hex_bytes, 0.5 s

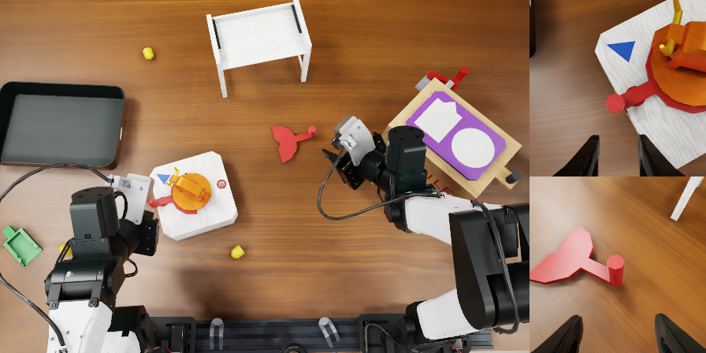R 142 844 335, -55 55 63, 70 -10 71, 47. L -222 800 182, 8 82 57, 98 4 -19, 26. Camera 903, 0 95 30, 100 0 0

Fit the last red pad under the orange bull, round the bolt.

81D7E38D88008008007F8800800800800800800B98
